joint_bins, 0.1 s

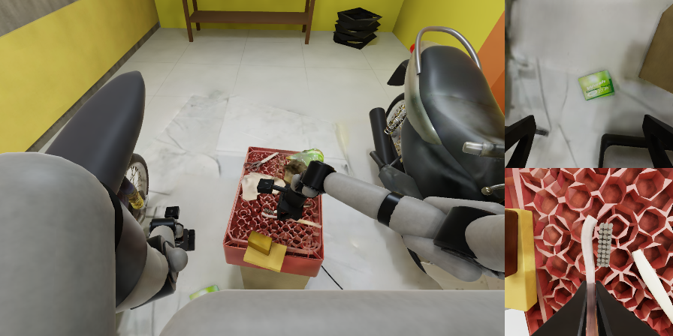R joints -26 19 -50 -80 -10 47 -51, 488 -27 679, -3 33 -95, 95 -28 -12, 7. L joints -11 2 23 -41 -17 29 -15, 476 319 526, 34 4 -94, 10 -99 -1, 89. Torso joints 608. Base. Camera 65 58 1333, 69 0 -72, 0 -100 0

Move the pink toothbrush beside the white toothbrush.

125 130 125 131 122 114 123 0 128 128 128 128 128 128 128 252 128 128 128 128
